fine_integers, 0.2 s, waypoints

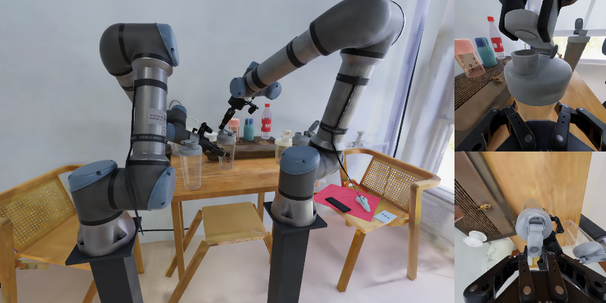R 425 -124 219, 16 49 -86, -95 32 0, 34. L 417 -139 86, 18 -87 -45, -98 -20 -1, 78. Camera -571 49 455, 92 -18 -34, -20 -98 0
42538,-12381,21929,-15559,21713,4353,3421,41662,-13948,8601,17226,-14099,10681,7769

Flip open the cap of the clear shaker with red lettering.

43317,-10092,23338,-15094,20928,5161,4863,41632,-13949,8631,17284,-14082,10596,3718
